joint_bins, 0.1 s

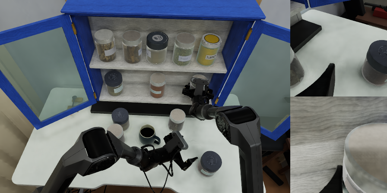R joints 15 134 -73 41 -40 -24, 571 -236 219, 92 -17 -35, -19 -98 -1, 80. L joints -58 131 -61 0 -41 2, 259 -163 182, 42 -81 -42, -88 -47 2, 99. Camera -90 4 965, 62 2 -79, 4 -100 0

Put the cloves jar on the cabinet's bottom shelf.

128 128 128 129 128 127 174 126 130 127 127 126 129 255
